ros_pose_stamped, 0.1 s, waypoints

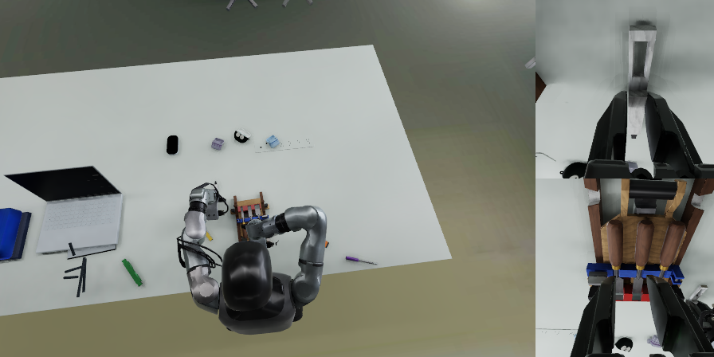R 228 -3 101, 24 2 -97, -10 99 0, 24. L 386 166 13, 28 -1 -96, 1 100 -1, 14. Camera 24 -35 1083, 38 -3 -93, -7 -100 0
right_pose: {position: {x: 0.2279, y: -0.0035, z: 0.1012}, orientation: {x: -0.050, y: 0.991, z: 0.004, w: 0.122}}
right_gripper: {position: 0.0243}
left_pose: {position: {x: 0.3856, y: 0.1659, z: 0.0134}, orientation: {x: 0.004, y: 0.990, z: -0.007, w: 0.143}}
left_gripper: {position: 0.0135}

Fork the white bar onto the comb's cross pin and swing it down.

right_pose: {position: {x: 0.2256, y: -0.0043, z: 0.1019}, orientation: {x: -0.027, y: 0.993, z: 0.024, w: 0.114}}
right_gripper: {position: 0.0497}
left_pose: {position: {x: 0.3853, y: 0.1667, z: 0.0254}, orientation: {x: 0.010, y: 0.989, z: -0.003, w: 0.144}}
left_gripper: {position: 0.0000}
